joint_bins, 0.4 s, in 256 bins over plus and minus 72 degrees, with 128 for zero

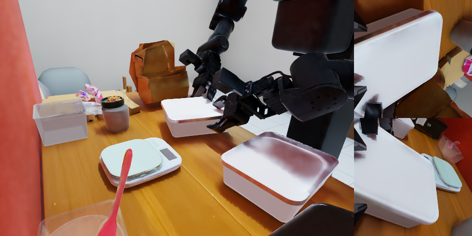R joints 40 -50 17 -120 -62 11 3, 241 -154 67, 56 63 -55, 28 -76 -59, 75. L joints 8 24 -31 -114 42 51 -12, 266 -43 64, 20 -81 -56, -59 -55 59, 76. Camera 659 462 341, -42 -81 -41, -89 46 2

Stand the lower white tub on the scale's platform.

131 126 120 117 122 135 122 174 126 128 134 119 135 139 133 175
